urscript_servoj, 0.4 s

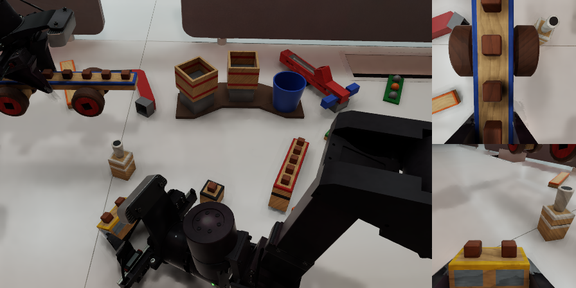R joints 67 129 50 68 9 -1, 224 171 34, 50 84 -21, 86 -51 0, 63. L joints 10 126 126 -92 21 100, 421 312 144, -1 -37 -93, -100 0 1, 31. Camera -74 40 533, 68 -2 -74, 0 -100 2
servoj([1.1756, 2.2435, 0.8723, 1.1814, 0.1509, -0.0121]) # right
rq_move(72) # right
servoj([0.1775, 2.1976, 2.2073, -1.6049, 0.3676, 1.7505]) # left
rq_move(164) # left

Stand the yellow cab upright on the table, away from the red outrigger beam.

servoj([1.1750, 2.2593, 0.8700, 1.1976, 0.1509, -0.0130]) # right
rq_move(25) # right
rq_move(255) # left
